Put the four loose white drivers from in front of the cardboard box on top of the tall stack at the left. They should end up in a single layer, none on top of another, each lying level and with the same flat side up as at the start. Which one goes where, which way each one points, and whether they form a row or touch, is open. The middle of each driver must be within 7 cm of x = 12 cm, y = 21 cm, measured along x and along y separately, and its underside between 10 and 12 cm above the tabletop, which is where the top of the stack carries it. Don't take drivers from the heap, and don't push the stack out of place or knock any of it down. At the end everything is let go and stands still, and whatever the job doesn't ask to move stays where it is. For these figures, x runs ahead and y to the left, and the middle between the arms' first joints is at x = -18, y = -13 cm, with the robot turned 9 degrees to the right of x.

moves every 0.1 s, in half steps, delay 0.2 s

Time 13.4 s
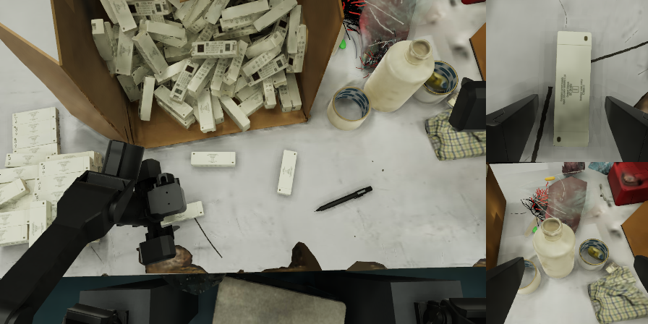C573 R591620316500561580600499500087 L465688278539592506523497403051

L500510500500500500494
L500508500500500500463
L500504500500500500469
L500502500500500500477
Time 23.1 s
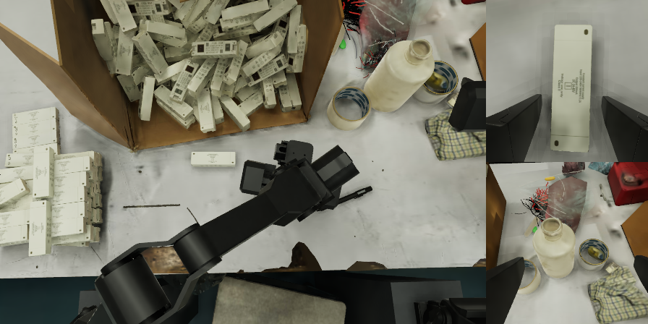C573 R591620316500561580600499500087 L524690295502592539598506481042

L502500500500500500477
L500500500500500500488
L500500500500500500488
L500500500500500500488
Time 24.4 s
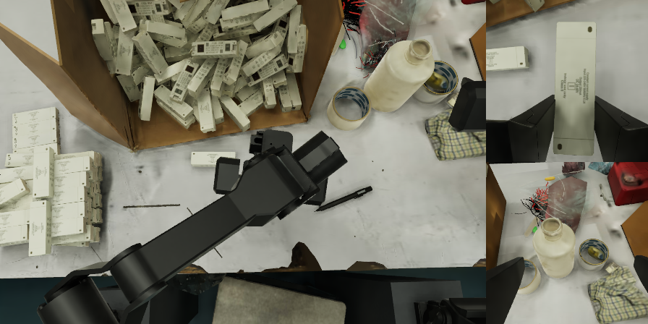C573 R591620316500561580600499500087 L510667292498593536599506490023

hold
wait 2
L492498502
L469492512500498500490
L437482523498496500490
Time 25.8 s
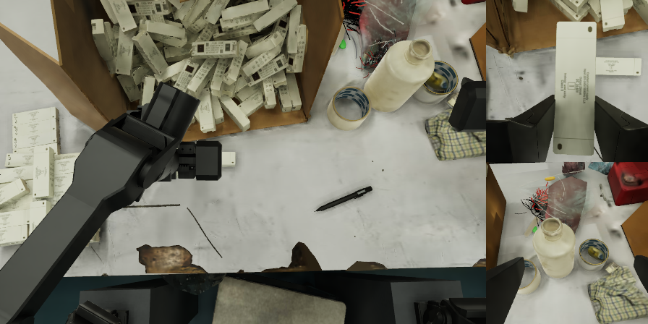C573 R591620316500561580600499500087 L461656295497595531600503500023

L378496426502490498490
L402502421504492500490
L420508424506492502490
L438510429506494502490
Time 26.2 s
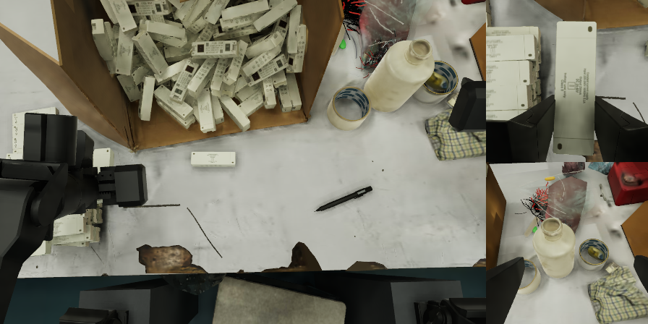C573 R591620316500561580600499500087 L436654282497595533600500508023

L455512438506494502490
L469512449506496502490
L480512463504496502490
L489506479
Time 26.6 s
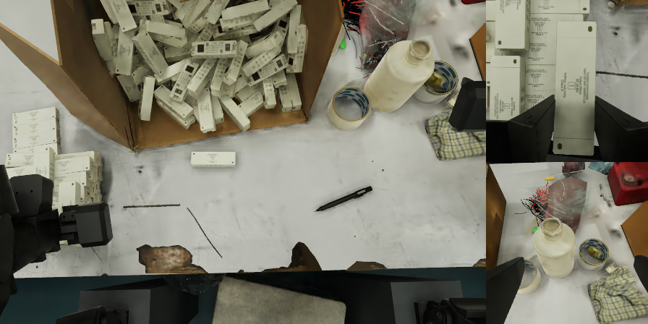C573 R591620316500561580600499500087 L427656269495593537599500512023

L498502492
hold
hold
hold
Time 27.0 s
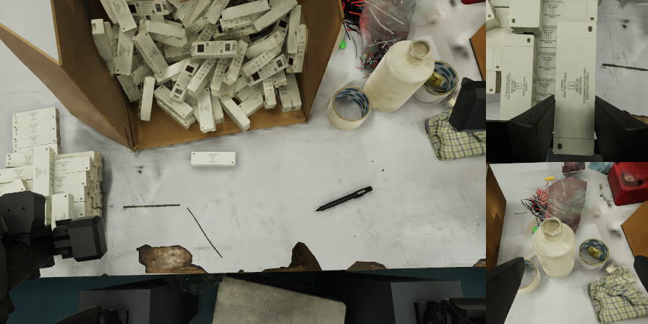C573 R591620316500561580600499500087 L426657266495593538599501513023

hold
L500514498
L500526500
L500530500
L498528500
L498518500
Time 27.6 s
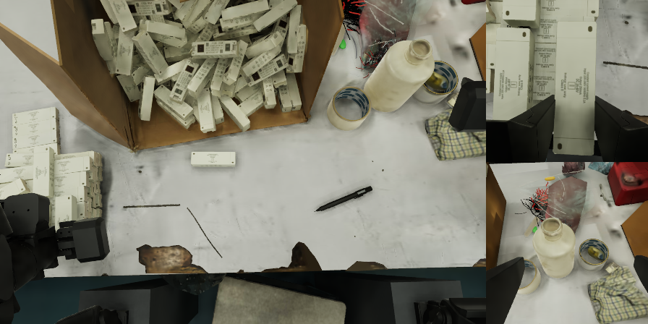C573 R591620316500561580600499500087 L426661266495593537599500513023

L500510500
L500510500
L500508500500500500517
L500502500500500500517
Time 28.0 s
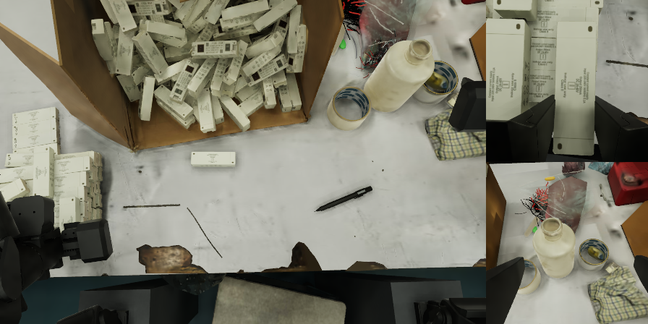C573 R591620316500561580600499500087 L426664266495592538599500513023

L500500500498500500514
hold
hold
hold
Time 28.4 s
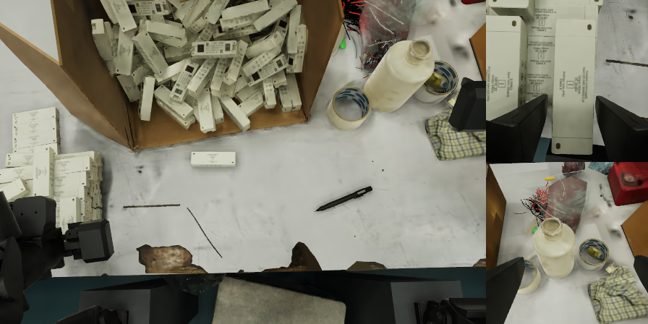C573 R591620316500561580600499500087 L426664266495593537599500512038

hold
L500466500
L500432498
L522418505496488494522
L548426508489476487522
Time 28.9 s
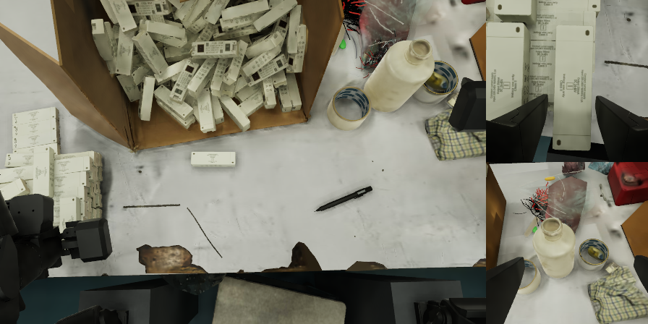C573 R591620316500561580600499500087 L426658266495593537599500512038

L575426510489470487509
L587424512489470489500
L593424513499472486500
L591424514509472484500
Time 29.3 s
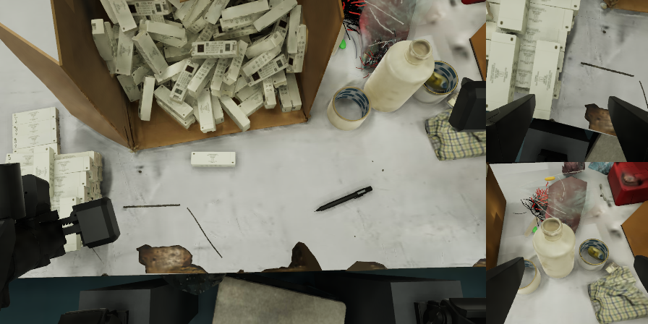C573 R591620316500561580600499500087 L439642268495595530595496530059

L555456509507484490500
L518486503502494496500
hold
hold
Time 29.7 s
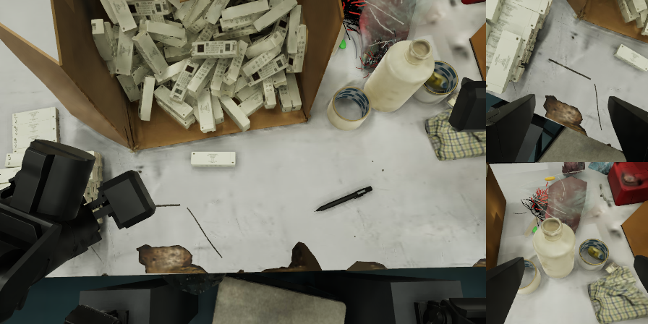C573 R591620316500561580600499500087 L450633271496594533590489542059

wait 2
L502500502
L504502508498496500500
L509502518496488500500
L515504527494482498500
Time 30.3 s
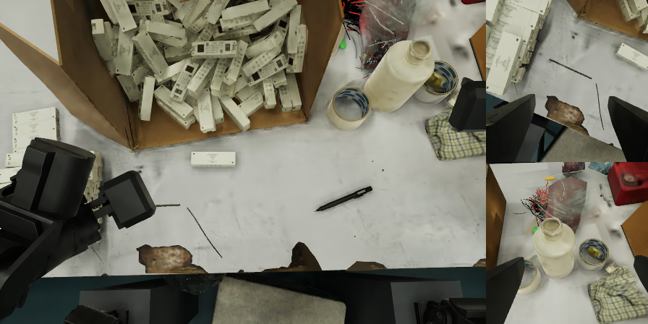C573 R591620316500561580600499500087 L451633271496595532590490542059

L520506533492478498500
L526510539492474498500
L530514547492470498500
L537520550492466500500
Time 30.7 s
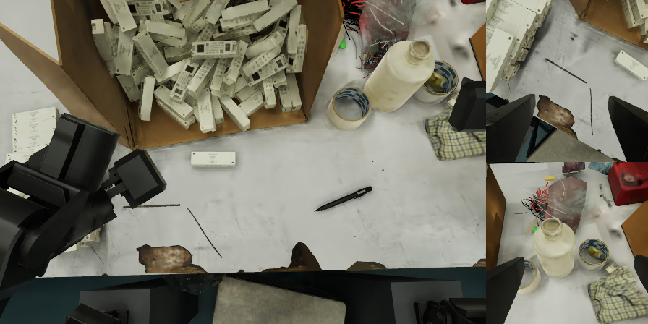C573 R591620316500561580600499500087 L455635277492596527583492555059

L543524554492462500500
L547530556492460502500
L551540556494460504500
L553548553496460508500
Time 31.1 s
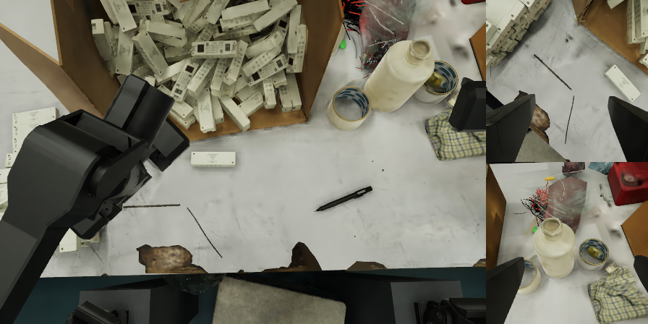C573 R591620316500561580600499500087 L463640288484597518566497575059

L557554549498460508500
L558558547500458508500
L558564541500460510500
L556566537502462510500
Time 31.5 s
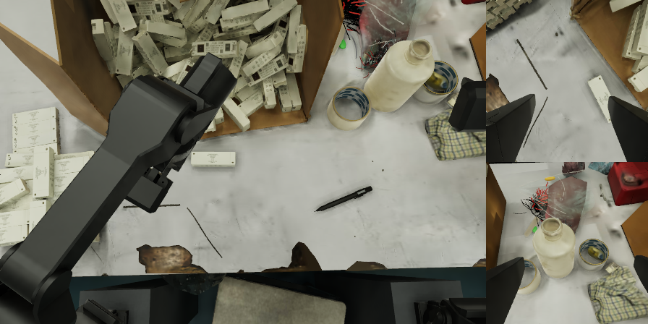C573 R591620316500561580600499500087 L474651298473596511543502590059

L552568529504464510500
L549568524506468510500
L543566518506470510500
L539560514506474510500
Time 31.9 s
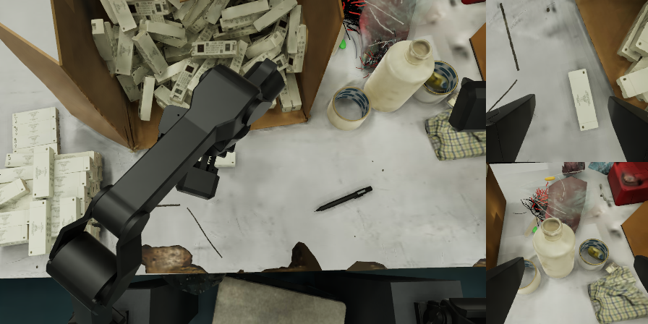C573 R591620316500561580600499500087 L485665304463593506520502598059

L533552510506478508500
L526542509506482508500
L518532505504488506500
L510518503504492502500
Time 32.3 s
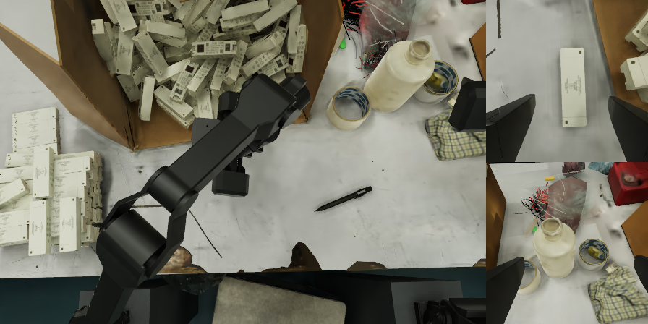C573 R591620316500561580600499500087 L492676307457590504504497600059

L504506500
L502502500
hold
hold
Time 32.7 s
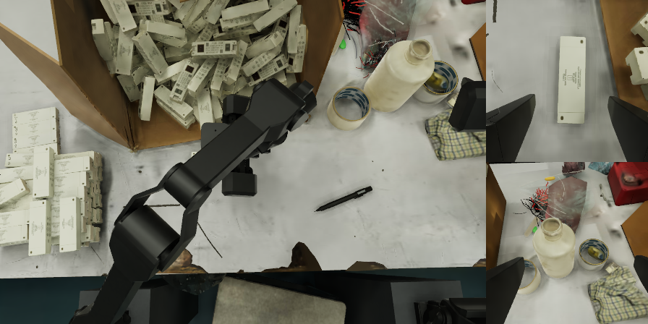C573 R591620316500561580600499500087 L493679307455589504501496600059

hold
L494510500504500502500
L490522502508500502500
L488528503512500501500
L492520500510500500500
L494520502504500500486
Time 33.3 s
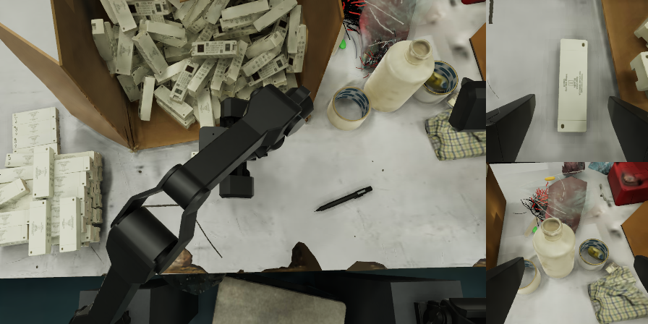C573 R591620316500561580600499500087 L491682307455589508501491600059

L496524502500500500486
L498528504
L500530504500500500506
L502522504500500500491
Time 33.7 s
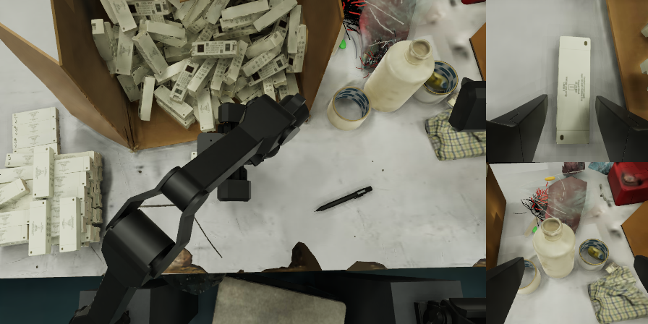C573 R591620316500561580600499500087 L490687307454588510501489599047

L500514504
L500508502500500500469
L500502502500500500476
L500500500500500500484
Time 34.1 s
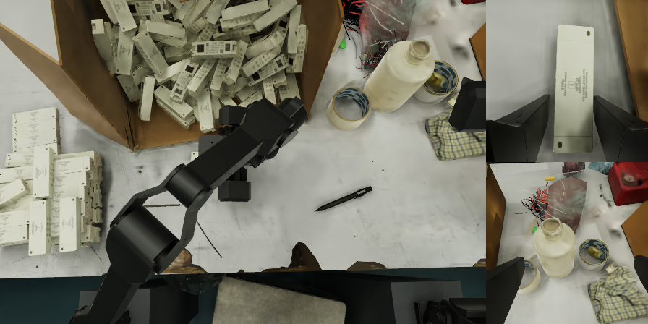C573 R591620316500561580600499500087 L490690308454588510500489599028

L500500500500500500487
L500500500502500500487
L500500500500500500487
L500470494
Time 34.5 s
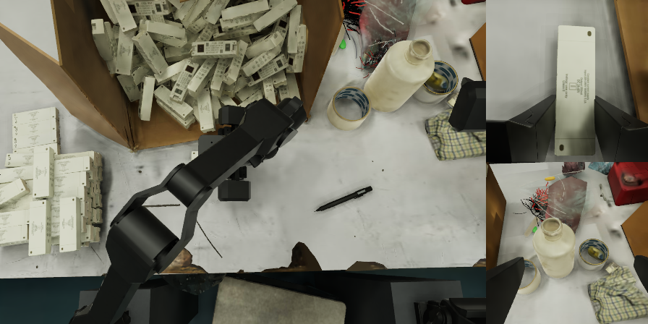C573 R591620316500561580600499500087 L490690308454588510500489599024

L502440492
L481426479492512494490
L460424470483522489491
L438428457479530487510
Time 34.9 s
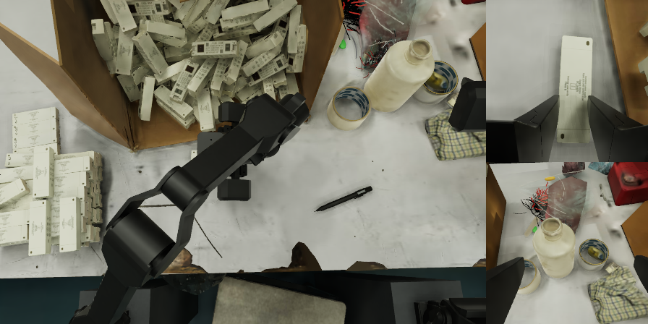C573 R591620316500561580600499500087 L489681306455589510502491600000

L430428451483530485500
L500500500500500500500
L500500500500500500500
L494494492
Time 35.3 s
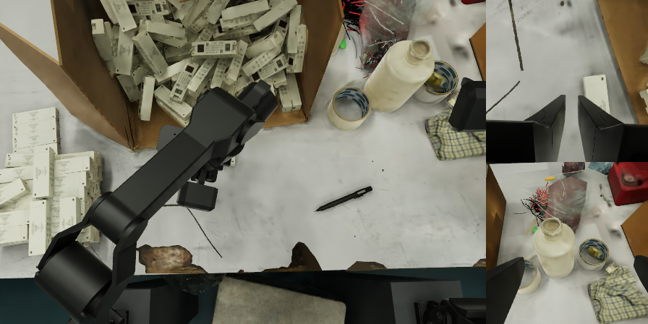C573 R591620316500561580600499500087 L480669300464593505518501598010

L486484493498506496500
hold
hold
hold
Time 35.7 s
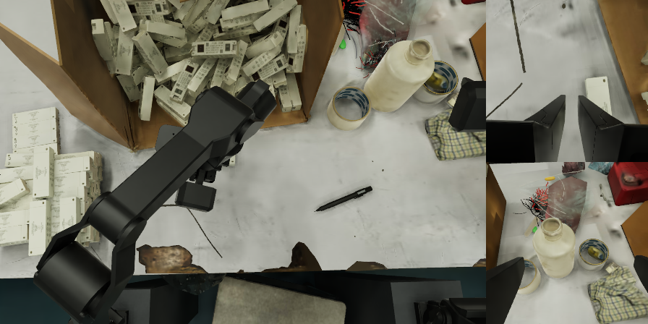C573 R591620316500561580600499500087 L480669299464593505518501598010

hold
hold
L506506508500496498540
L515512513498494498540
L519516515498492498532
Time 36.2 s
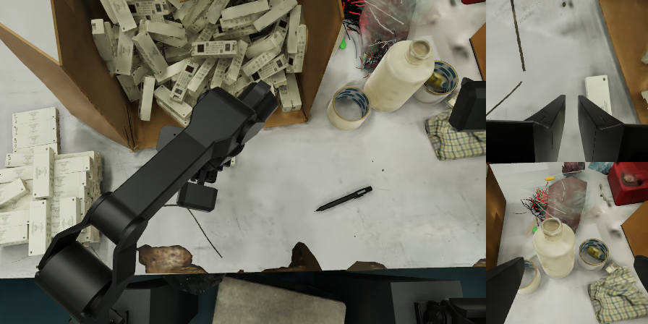C573 R591620316500561580600499500087 L480670300464593505517501598024

L517518513498492498511
L515514513498494498500
L515512511498494498500
L513510511498494498500
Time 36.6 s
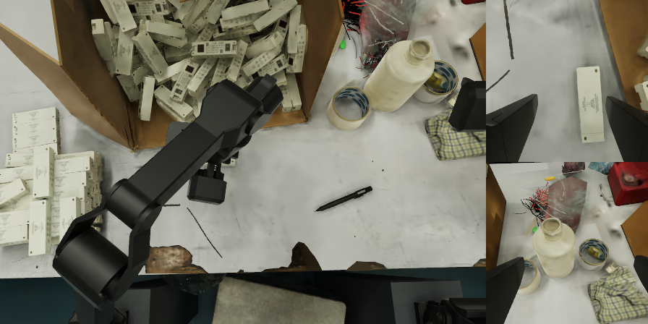C573 R591620316500561580600499500087 L484673303466594503512502599055

L510510509
L508510508498496500500
L508508508500494498500
L508508508
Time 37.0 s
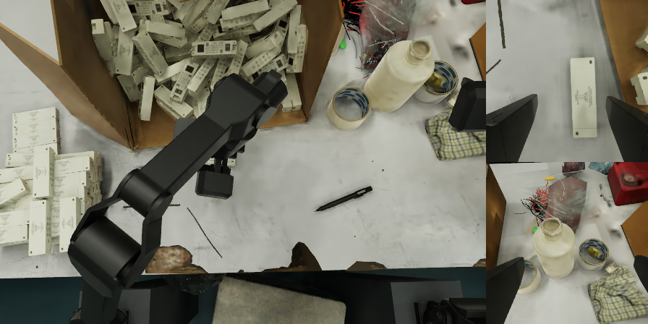C573 R591620316500561580600499500087 L486675305466594501510503600055

L508506506498496498500
L506506506
L506508506
L504506506500498500500
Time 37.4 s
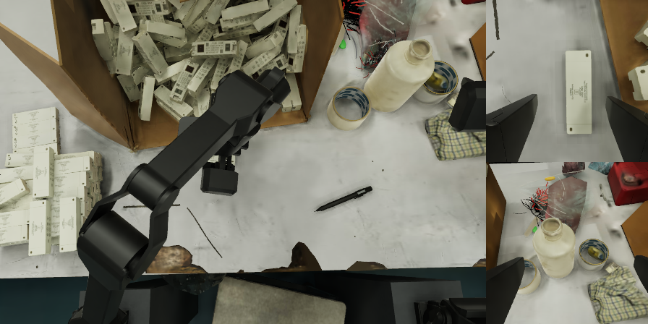C573 R591620316500561580600499500087 L488677306467594499507503600055

L506506506
L506506506500496500500
L506506504
L504506504498496500500
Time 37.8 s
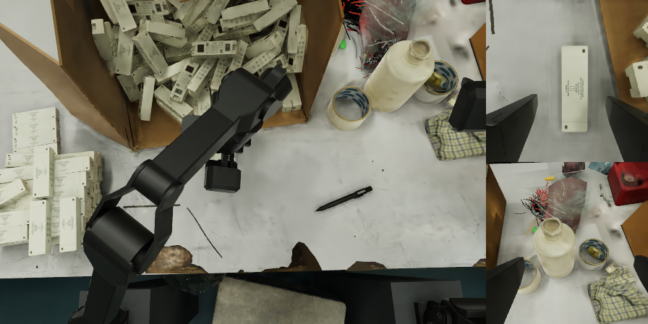C573 R591620316500561580600499500087 L489678308467594499505503600055

L506506504
L506506504498496498500
L506504506
L506506506
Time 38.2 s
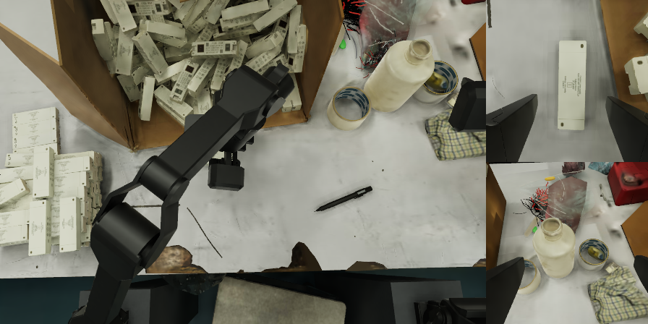C573 R591620316500561580600499500087 L490679309467595497504504600055

L502504502
hold
hold
hold
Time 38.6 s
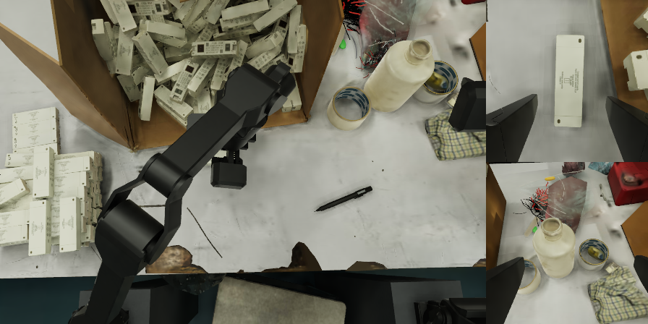C573 R591620316500561580600499500087 L491680309468595496503505600055

hold
L500512500
L500524500
L500530498
L500532498
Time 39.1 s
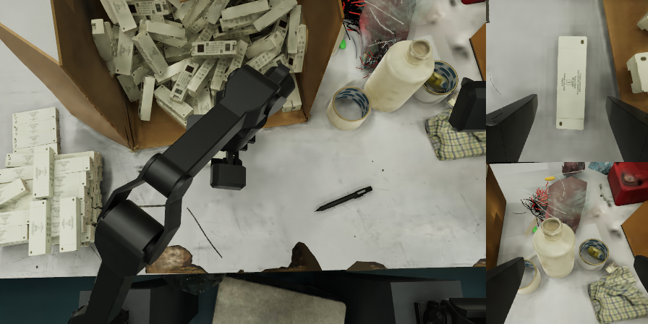C573 R591620316500561580600499500087 L491682309468595496503505600055

L500530500
L500530500
L500528498500498500500
L500522498500498500490
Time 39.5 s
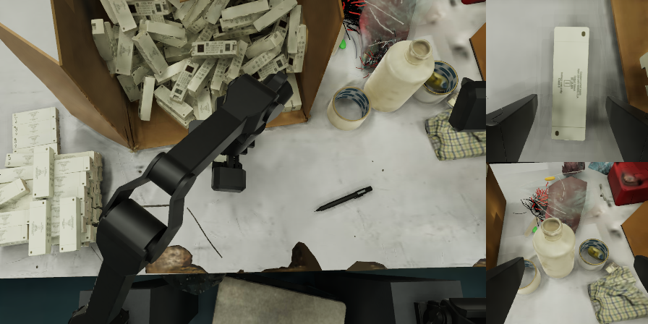C573 R591620316500561580600499500087 L491688309468595497503505600055

L500514500500500500490
L500506500500500500462
L500504500500500500469
L500502500500500500476
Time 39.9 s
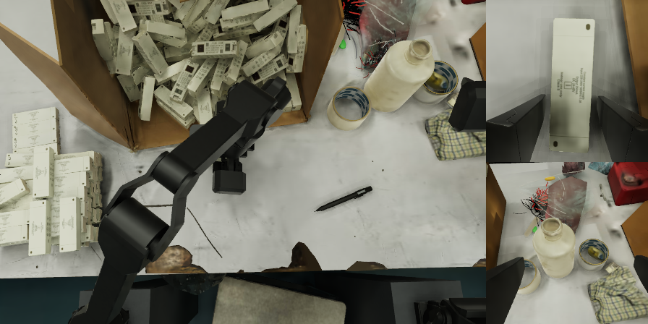C573 R591620316500561580600499500087 L491691308468595496501504600034

L500500500498500500488
L500500500498500500488
L500502500500500500488
L500472500
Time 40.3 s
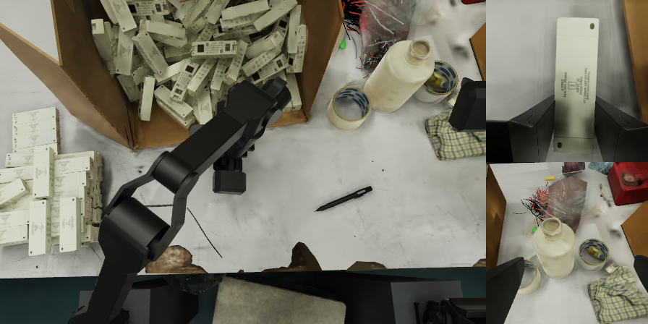C573 R591620316500561580600499500087 L491691308468595496501505600023

L500440500
L481422487496514494490
L460422470492528490490
L440428455491536488490
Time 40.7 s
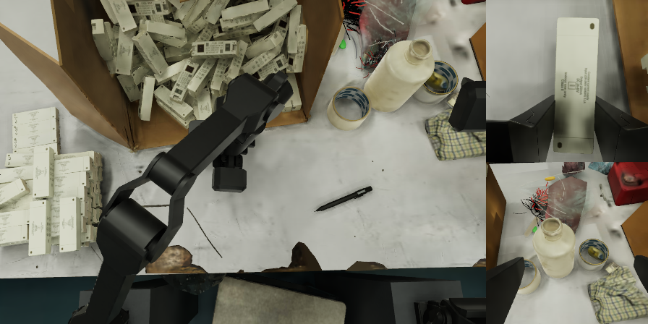C573 R591620316500561580600499500087 L490682307468595496503506600023

L429428447493538488490
L425428446495540488490
L425428446496540490490
L425426446500540490490
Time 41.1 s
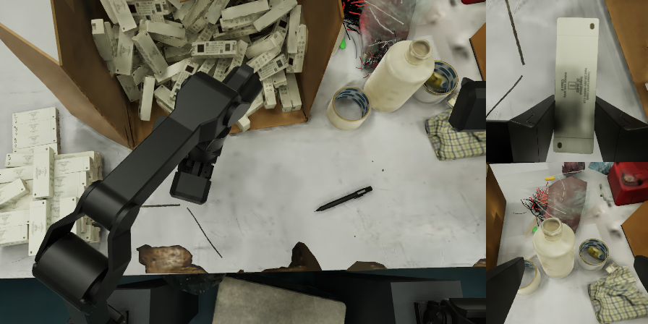C573 R591620316500561580600499500087 L477667298477597497530510595023

L425428444500540490490
L425428444508538492490
L425428444514534491490
L456456466510518494490
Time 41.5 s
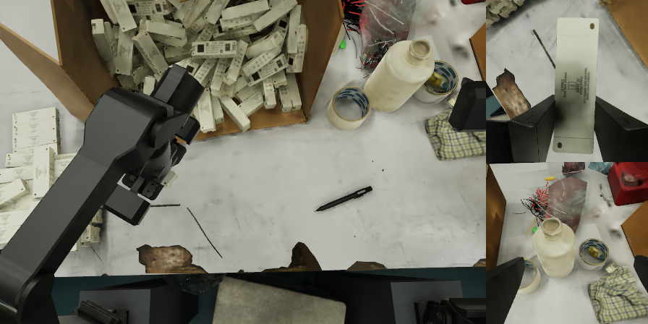C573 R591620316500561580600499500087 L462651287485599503555506583023

L485486489504504498490
hold
hold
hold
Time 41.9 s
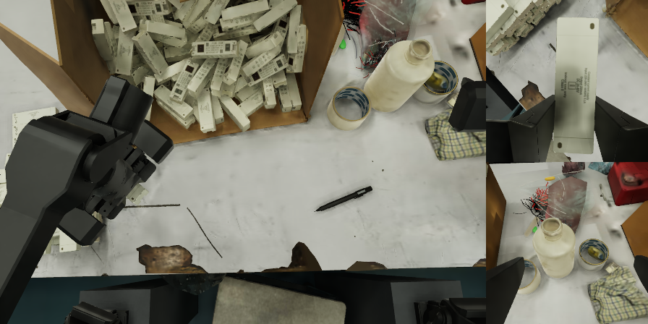C573 R591620316500561580600499500087 L456646282489599508561501579023

hold
L498498502500502500490
L494502504500506500490
L488504507500510500490
L482508509500514500490
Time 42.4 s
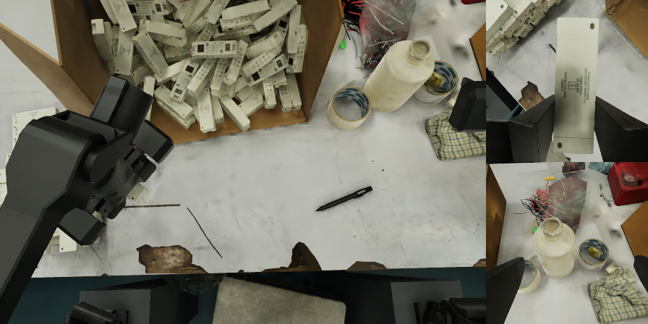C573 R591620316500561580600499500087 L456646283489599508562501578023

L479510513500518500490
L473512515502522500490
L469512518502526500490
L465514518504528500490
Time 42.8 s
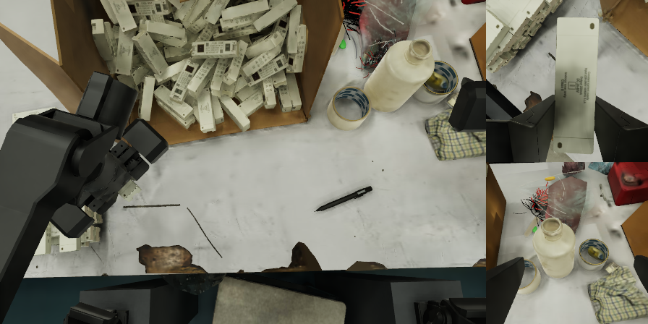C573 R591620316500561580600499500087 L452647285490599509570501572023

L463514516504530500490
L459516516504530502490
L455514516506532504490
L455514514506532504490
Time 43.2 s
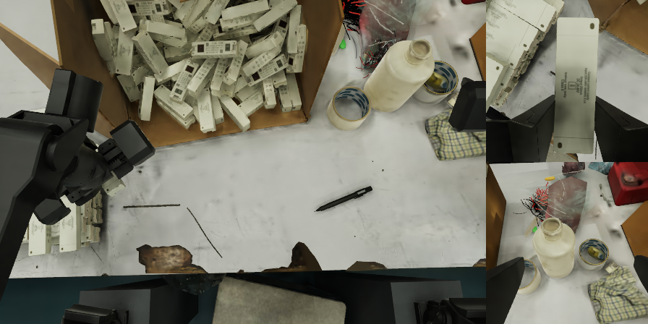C573 R591620316500561580600499500087 L444651288494599513584498555023

L455514512506532504490
L456514510506530506490
L456512508506528508490
L460512506506526508490
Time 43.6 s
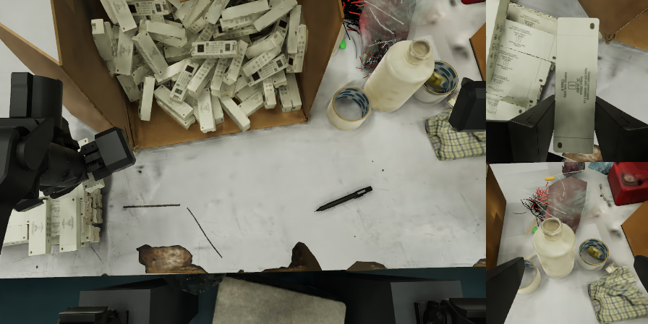C573 R591620316500561580600499500087 L435653290495598517593498538023

L462510504506524506490
L468510502504522506490
L474506501504518506490
L482504501502512504490
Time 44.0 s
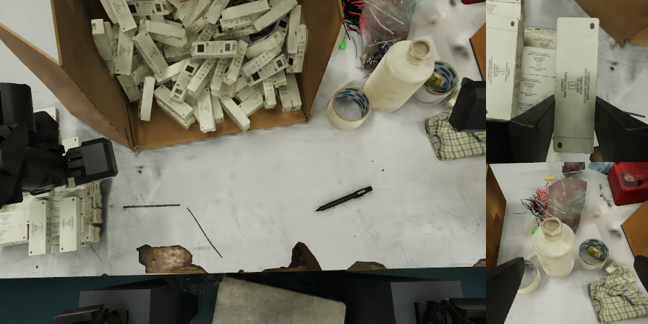C573 R591620316500561580600499500087 L426656291496597522598500519023

L488502501502506502490
L496500500
hold
hold
